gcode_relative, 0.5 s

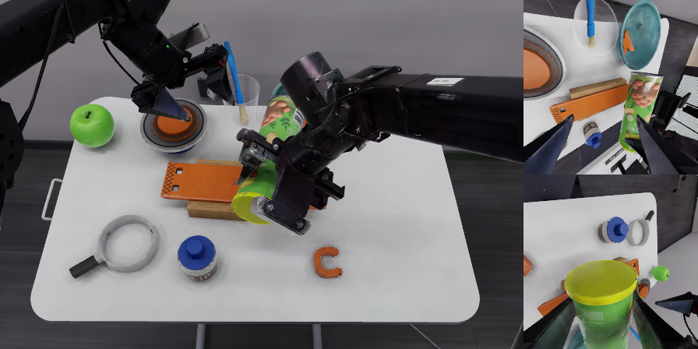R 298 -22 138, -3 54 -84, 26 82 52, 66. L 433 67 163, -7 -52 -85, -7 -85 53, 86. Camera -33 -27 708, 53 1 -85, 0 -100 -1

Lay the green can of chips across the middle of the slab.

T1 G91 G1 X-8.8 Y12.6 Z-19.3 A1.3 B-2.8 C6.2 S50.1
T2 G91 G1 X0.0 Y0.0 Z0.0 A0.0 B0.0 C0.0 S87.7
